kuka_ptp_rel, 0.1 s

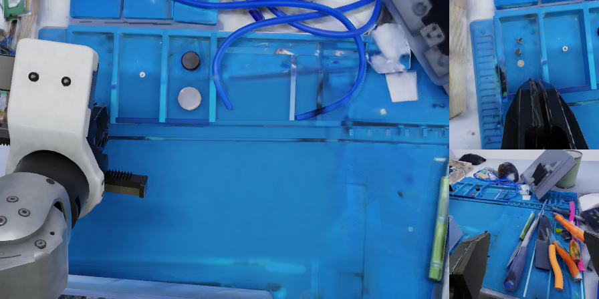R joints 43 -7 -21 -36 22 4 40, 168 -209 134, 92 27 -28, 26 -96 -4, 80. L joints -54 30 -33 30 -67 54 32, 385 116 23, 52 -6 -85, -11 -99 0, 3. Camera 352 4 497, 1 2 -100, 3 -100 -2

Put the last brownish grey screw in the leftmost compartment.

L: PTP_REL {A1 -0.20, A2 -0.24, A3 -0.53, A4 1.19, A5 0.68, A6 -0.83, A7 -1.19}
L: GRIP(0.0)
